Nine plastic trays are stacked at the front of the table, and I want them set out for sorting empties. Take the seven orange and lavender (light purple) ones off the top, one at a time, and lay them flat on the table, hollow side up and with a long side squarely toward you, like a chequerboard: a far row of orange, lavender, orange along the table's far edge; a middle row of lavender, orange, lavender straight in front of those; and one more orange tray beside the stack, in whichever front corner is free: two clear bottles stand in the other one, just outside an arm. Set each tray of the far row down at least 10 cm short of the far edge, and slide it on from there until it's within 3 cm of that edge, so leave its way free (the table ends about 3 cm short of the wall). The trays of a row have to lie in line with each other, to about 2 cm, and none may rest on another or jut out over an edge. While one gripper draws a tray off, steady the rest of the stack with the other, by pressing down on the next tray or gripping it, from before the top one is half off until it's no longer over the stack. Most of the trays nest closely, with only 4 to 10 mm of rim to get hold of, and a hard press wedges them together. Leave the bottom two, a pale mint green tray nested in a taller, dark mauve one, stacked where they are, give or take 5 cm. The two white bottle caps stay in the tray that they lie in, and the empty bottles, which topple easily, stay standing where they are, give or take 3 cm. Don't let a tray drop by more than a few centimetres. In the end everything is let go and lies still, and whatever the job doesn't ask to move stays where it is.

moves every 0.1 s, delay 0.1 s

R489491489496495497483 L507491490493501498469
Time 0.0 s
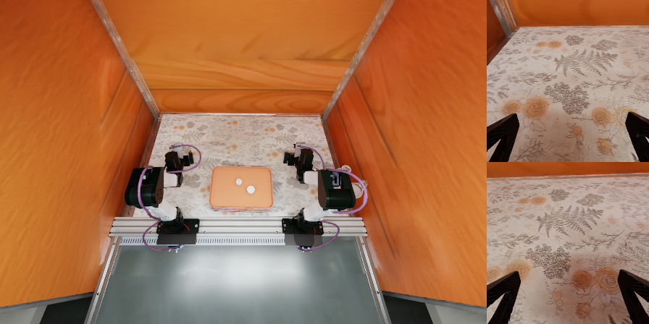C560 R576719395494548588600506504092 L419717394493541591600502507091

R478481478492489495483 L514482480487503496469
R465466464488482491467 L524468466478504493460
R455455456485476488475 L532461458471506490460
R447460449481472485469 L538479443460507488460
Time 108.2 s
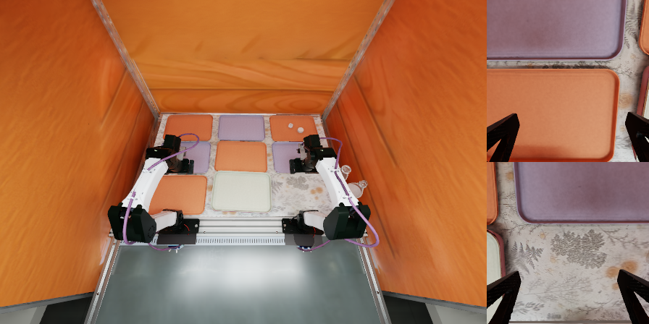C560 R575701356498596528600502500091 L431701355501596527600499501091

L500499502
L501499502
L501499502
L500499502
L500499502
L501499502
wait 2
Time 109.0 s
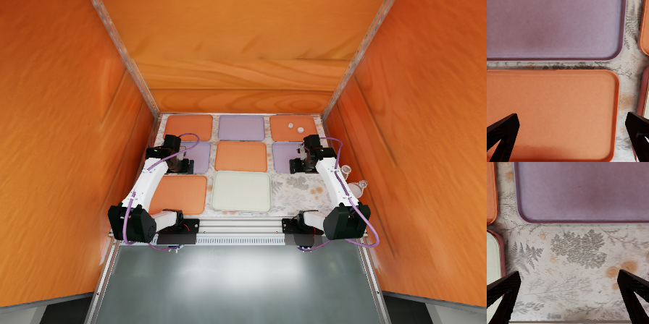C560 R575701356498596529600502500091 L431701355501596528600499501091

hold
hold
hold
hold
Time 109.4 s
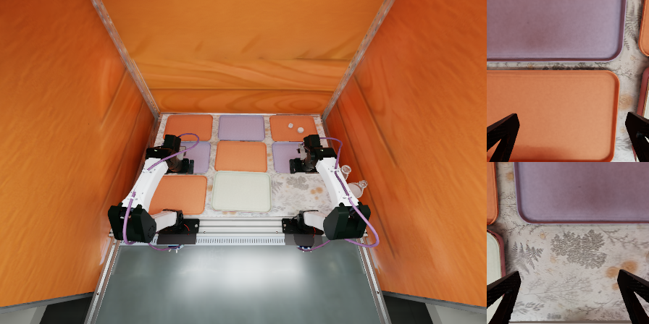C560 R575701356498596529600502500091 L431701355501596528600499501091

hold
hold
hold
hold
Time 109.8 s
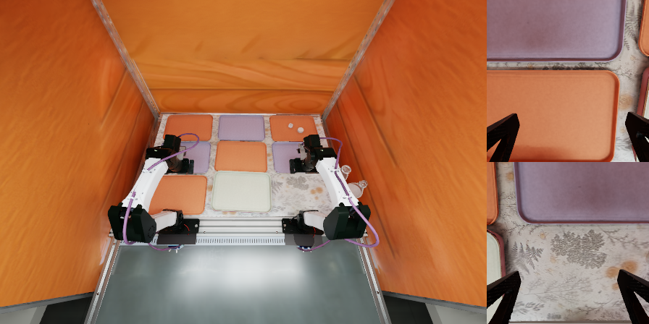C560 R575701356498596529600502500091 L431701355501596528600499501091

hold
hold
hold
hold
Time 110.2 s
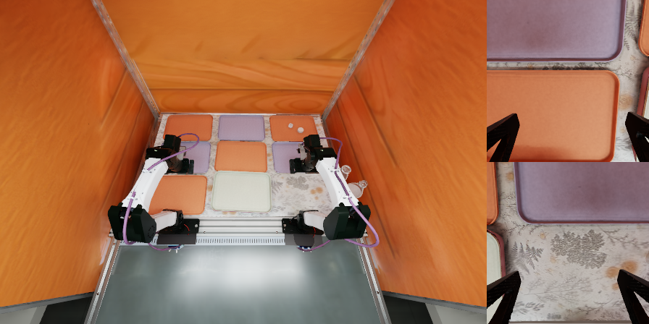C560 R575701356498596529600502500091 L431701355501596528600499501091

done
